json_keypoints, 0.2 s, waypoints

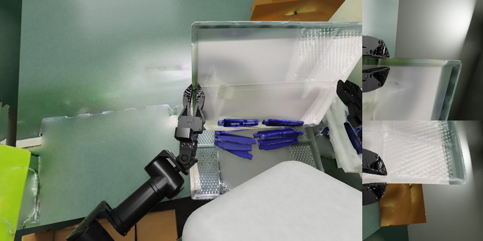R 431 -566 239, 100 8 -2, 8 -99 -12, 12. L 507 -44 249, 94 -30 14, -32 -93 16, 13. Camera 162 71 859, 35 -7 -93, -19 -98 0
{"right": {"points": [311.2, -575.8, 240.5, 429.6, -550.4, 240.6, 432.0, -582.2, 236.6]}, "left": {"points": [393.7, -8.2, 231.9, 501.6, -59.5, 252.0, 512.3, -28.6, 246.6]}}

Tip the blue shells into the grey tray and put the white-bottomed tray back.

{"right": {"points": [307.2, -559.9, 239.5, 424.2, -534.4, 252.1, 427.0, -554.1, 250.0]}, "left": {"points": [377.3, -22.4, 228.7, 482.6, -72.7, 258.6, 490.2, -54.4, 255.7]}}
